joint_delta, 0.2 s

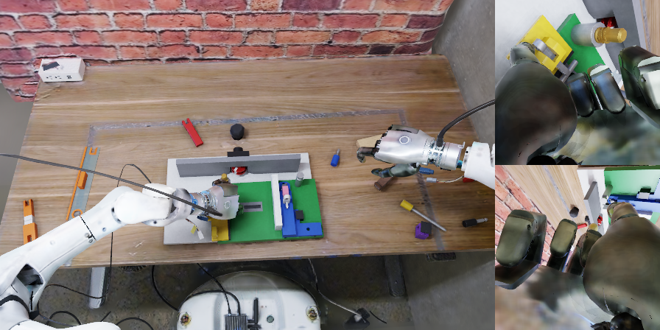R joints -69 -86 13 -91 -20 59 0, 459 -294 262, 0 45 -89, -66 -67 -34, 26, tips 42 -143 239, 43 -177 239, 32 -140 150, 53 -143 142, 67 -149 120. L joints 15 61 64 -119 77 -34 -14, 459 77 60, 40 13 -91, 21 -98 -5, 67, tips -14 130 242, -14 211 239, 4 149 142, 22 154 132, 41 162 118. Camera 0 22 1123, 48 -2 -88, -5 -100 0

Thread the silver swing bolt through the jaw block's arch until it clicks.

R500500500500500500500501t500500500i500500500 L516520495488498523505486t502506499i503492500
